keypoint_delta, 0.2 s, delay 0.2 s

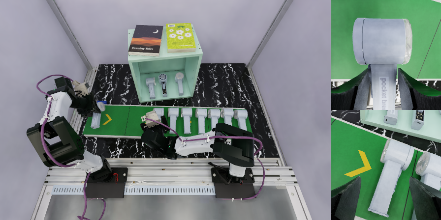R -62 736 364, -22 26 94, 95 -17 27, 67. L -379 729 414, 19 89 41, 95 -27 16, 37. Camera 853, -1 86 51, 100 1 0

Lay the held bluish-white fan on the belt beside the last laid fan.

R513460516427492432397469497 L527475505519493476598483480
